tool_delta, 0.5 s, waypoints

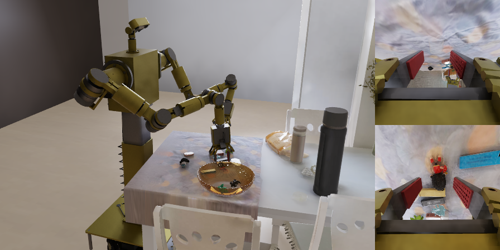R 182 826 1719, 9 99 10, -98 11 -16, 61. L 200 807 2111, -29 64 -71, 92 -1 -39, 52. Camera 871, 0 34 94, 100 0 0

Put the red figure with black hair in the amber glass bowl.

R500502523500500500478 L500500500500500500501
